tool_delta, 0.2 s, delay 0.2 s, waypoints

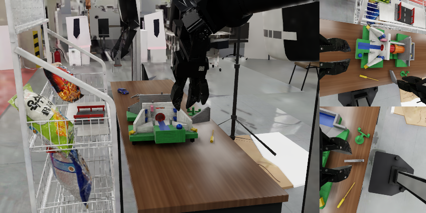R 149 339 1206, 15 99 7, 39 1 -92, 33. L 66 276 929, -8 91 41, 98 0 19, 19. Camera 438, 0 29 96, 100 0 0

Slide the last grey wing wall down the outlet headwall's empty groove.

R501502511499502497501 L500500500500500500500
